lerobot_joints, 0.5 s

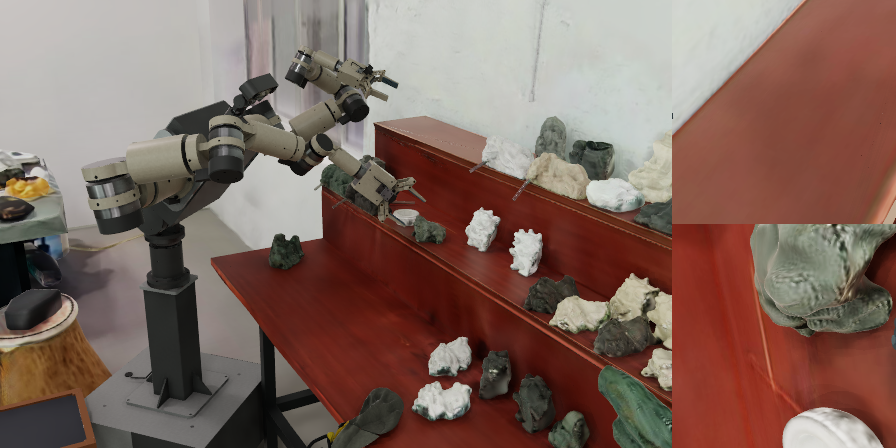R joints 51 102 143 52 80 -26 -33, 639 -29 256, 68 39 -63, -54 -31 -78, 75. L joints -72 58 -37 -115 -67 116 -47, 450 418 490, 93 2 -37, -12 -93 -34, 76. Camera 1038 -1740 861, -32 88 -34, 94 34 0
{"right_j1.pos": 51.2, "right_j2.pos": 102.0, "right_j3.pos": 142.7, "right_j4.pos": 52.2, "right_j5.pos": 80.1, "right_j6.pos": -26.0, "right_j7.pos": -32.8, "right_grip.pos": 99, "left_j1.pos": -72.4, "left_j2.pos": 58.3, "left_j3.pos": -36.9, "left_j4.pos": -115.3, "left_j5.pos": -66.9, "left_j6.pos": 116.4, "left_j7.pos": -47.2, "left_grip.pos": 100}

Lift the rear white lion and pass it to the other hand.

{"right_j1.pos": 69.0, "right_j2.pos": 92.9, "right_j3.pos": 137.5, "right_j4.pos": 74.6, "right_j5.pos": 80.2, "right_j6.pos": -23.5, "right_j7.pos": -21.7, "right_grip.pos": 100, "left_j1.pos": -72.4, "left_j2.pos": 58.3, "left_j3.pos": -36.9, "left_j4.pos": -115.3, "left_j5.pos": -66.9, "left_j6.pos": 116.4, "left_j7.pos": -47.2, "left_grip.pos": 100}
